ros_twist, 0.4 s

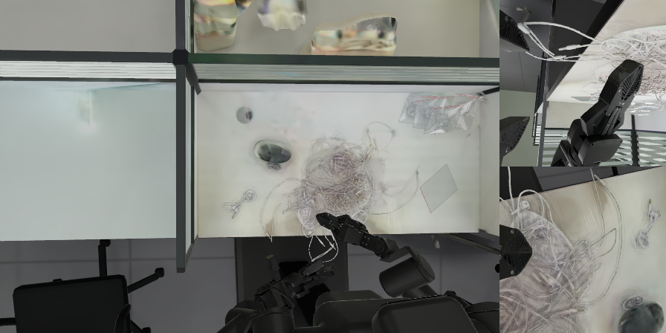R 186 -1 26, 23 55 -80, 92 -39 0, 0. L 30 -16 61, 41 -88 -26, 11 -23 97, 80. Camera 378 314 1162, -2 -6 -100, -1 -100 6

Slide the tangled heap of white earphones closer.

right_twist: {linear: {x: 0.051, y: 0.033, z: 0.000}, angular: {x: -0.01, y: 0.00, z: 0.01}}
right_gripper: {position: 0.000}
left_twist: {linear: {x: 0.000, y: 0.000, z: 0.000}, angular: {x: 0.00, y: 0.00, z: 0.00}}
left_gripper: {position: 0.081}
